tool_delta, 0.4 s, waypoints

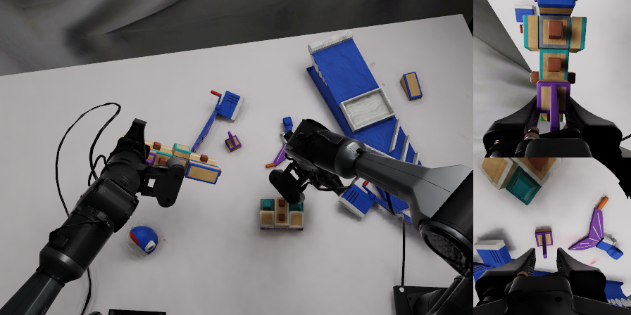R 95 766 312, 16 97 17, -60 -4 80, 29. L -252 612 299, -13 71 69, -41 60 -69, 31. Camera 843, -9 91 41, 99 10 0

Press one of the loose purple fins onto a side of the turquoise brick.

R485500509499494486499 L499505501498500501469
